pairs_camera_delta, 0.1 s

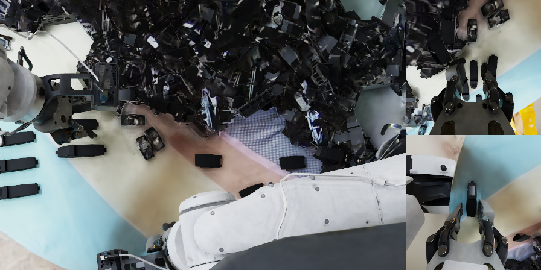R -61 200 958, -32 31 90, -20 -95 25, 33. L -192 -23 1004, 43 19 88, 8 97 -25, 31. Camera 990, 0 -25 -97

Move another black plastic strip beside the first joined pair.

R: position x=-2 y=-5 z=-14 rotation rx=+0.1 ry=-0.6 rz=+0.1 grip=+1 | L: position x=-3 y=+4 z=+8 rotation rx=-0.2 ry=-0.5 rz=+0.4 grip=-3
